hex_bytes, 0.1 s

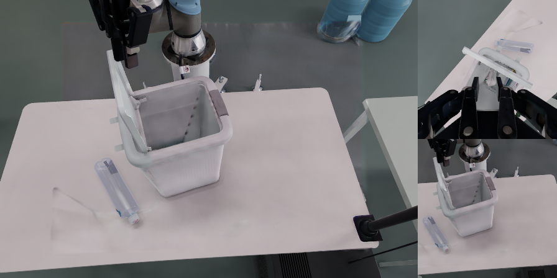R -140 329 331, -8 92 -37, -71 21 67, 30. Camera 858, 0 89 47, 100 1 0

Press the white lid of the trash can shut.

83D8038107DD7AA8BFD62
